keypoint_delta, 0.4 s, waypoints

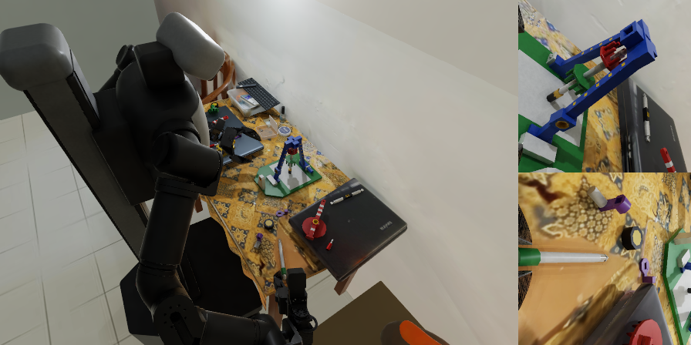R 84 948 409, -7 57 82, 100 2 7, 23. L -2 853 885, 91 38 -16, -33 44 -83, 92. Camera 959, 0 74 67, 100 0 0

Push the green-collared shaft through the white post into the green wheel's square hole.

R499479500523501502477500499 L500500500
